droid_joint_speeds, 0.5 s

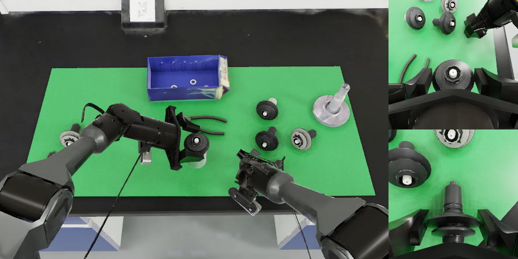R joints 36 107 -59 -39 48 -73, 336 -191 31, 35 -35 -87, -70 -72 0, 65. L joints -19 119 -80 -65 51 -74, 388 0 101, 10 -77 -63, -99 -11 -2, 65. Camera -2 -5 849, 50 1 -87, 0 -100 -1

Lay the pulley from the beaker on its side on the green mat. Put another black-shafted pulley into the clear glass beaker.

[0.00, 0.00, 0.00, 0.00, 0.00, 0.00, 0.65, 0.00, -0.01, 0.00, 0.01, -0.01, -0.01, 0.71]
